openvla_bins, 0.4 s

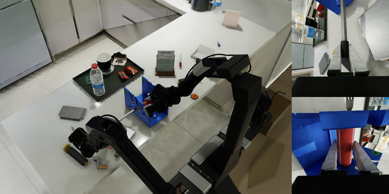R 10 31 1404, -61 11 79, -44 -87 -22, 36. L -189 154 1295, 27 -35 90, 47 86 19, 17. Camera 1148, 0 -66 -75

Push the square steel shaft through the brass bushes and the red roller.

128 128 128 128 128 127 57 132 125 131 128 129 129 7
